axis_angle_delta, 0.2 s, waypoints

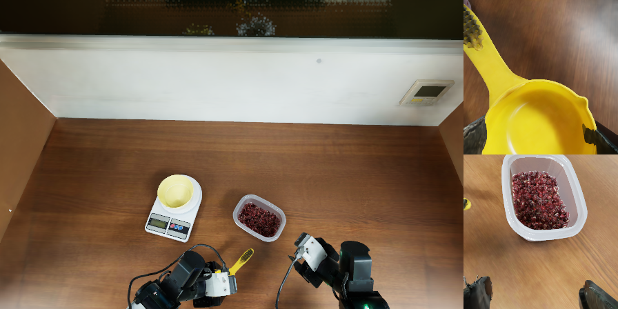R 226 -158 144, 58 49 -65, 74 -65 17, 56. L 144 52 77, 20 -64 -74, -98 -19 -10, 63. Camera 67 19 941, 50 2 -87, 4 -100 0

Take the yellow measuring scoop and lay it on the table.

right position: -0.2 5.0 1.0; rotation: 0.03 0.15 0.99 32.6; gripper: 5.5
left position: 5.0 0.6 5.0; rotation: 0.22 0.15 -0.96 32.8; gripper: 5.2
